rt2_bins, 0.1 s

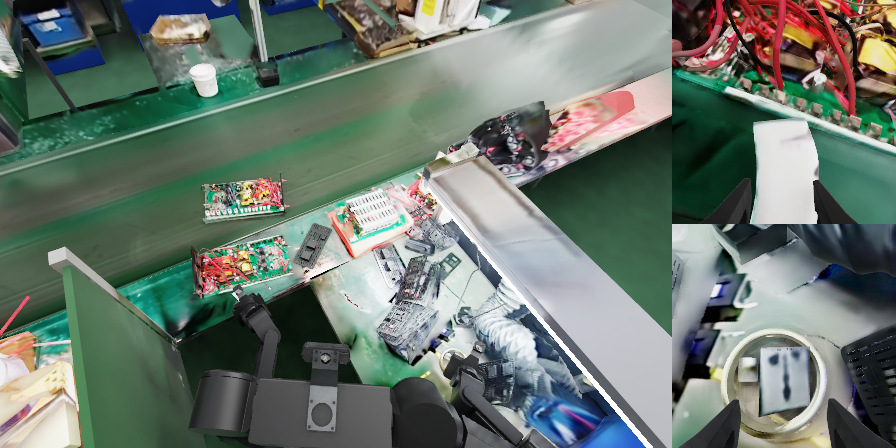R 188 -415 90, 53 -26 -81, -45 -89 -1, 47. L 369 301 49, 60 53 -60, 67 -74 1, 32. Camera -86 -9 1227, 56 0 -83, 5 -100 3

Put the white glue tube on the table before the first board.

0 128 128 128 128 128 128 134 126 131 128 127 127 132 201
